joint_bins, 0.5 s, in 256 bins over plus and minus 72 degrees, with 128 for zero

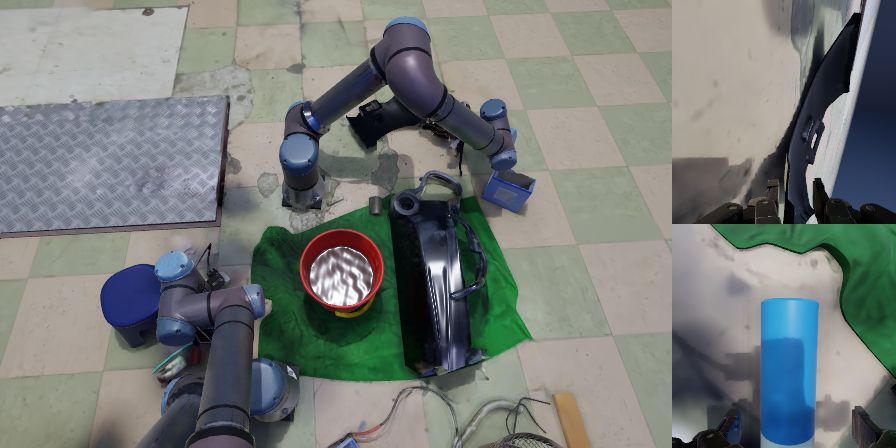R joints 196 -113 148 -112 -93 -125, -172 -174 58, 10 -21 -97, 78 -59 21, 87. L joints 94 -46 84 -62 -59 270, 419 628 51, -81 47 -36, -42 -3 91, 30. Camera 179 -367 1136, -4 45 -89, 100 9 0

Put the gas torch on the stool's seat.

128 133 131 120 128 128 255 128 128 128 128 128 128 87
